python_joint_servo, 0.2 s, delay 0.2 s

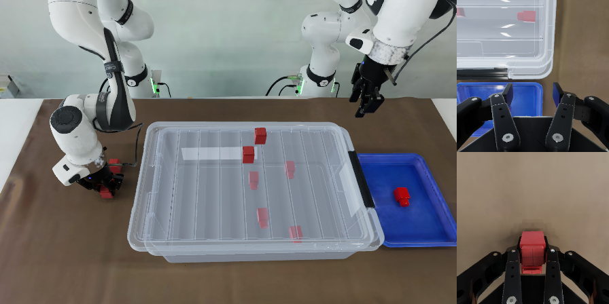R joints 3 17 -2 -119 -2 136 4, 582 -396 27, 0 -3 -100, -2 -100 3, 31. L joints -5 -15 -7 -115 -2 102 83, 482 335 304, 0 0 -100, -100 0 0, 56. Camera 1062 -44 886, -59 4 -80, 2 100 3
right.servo_j([0.047, 0.290, -0.036, -2.082, -0.035, 2.382, 0.073])
right.gripper.move(0.031)
left.servo_j([-0.080, -0.254, -0.117, -2.011, -0.042, 1.774, 1.441])
left.gripper.move(0.056)

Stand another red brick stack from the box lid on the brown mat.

right.servo_j([0.031, 0.327, -0.025, -2.063, -0.001, 2.403, 0.036])
right.gripper.move(0.000)
